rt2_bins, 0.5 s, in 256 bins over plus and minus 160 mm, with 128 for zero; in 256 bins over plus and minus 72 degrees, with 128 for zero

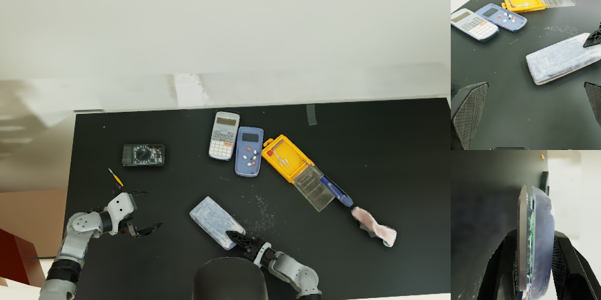R 223 -12 44, 55 80 -23, 18 16 97, 21. L 271 181 151, 36 -81 -47, -91 -42 2, 81. Camera 12 22 1060, 41 -3 -91, -3 -100 2

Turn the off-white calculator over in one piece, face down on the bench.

0 129 126 127 128 128 126 127 128 128 128 128 128 128 0
